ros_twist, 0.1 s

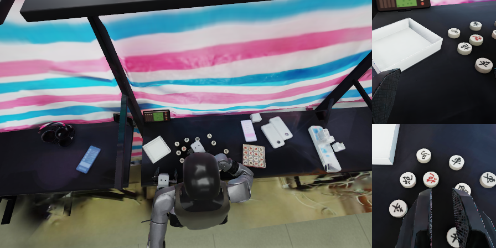R 252 13 101, 67 44 -60, 55 -84 0, 16. L 164 147 79, 95 -13 -29, -15 -99 -3, 82. Camera -112 50 1071, 47 -1 -88, -6 -100 -2

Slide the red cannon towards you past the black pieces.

right_twist: {linear: {x: 0.050, y: 0.047, z: -0.020}, angular: {x: -0.12, y: 0.23, z: 0.04}}
right_gripper: {position: 0.015}
left_twist: {linear: {x: 0.000, y: 0.000, z: 0.000}, angular: {x: 0.00, y: 0.00, z: 0.00}}
left_gripper: {position: 0.082}
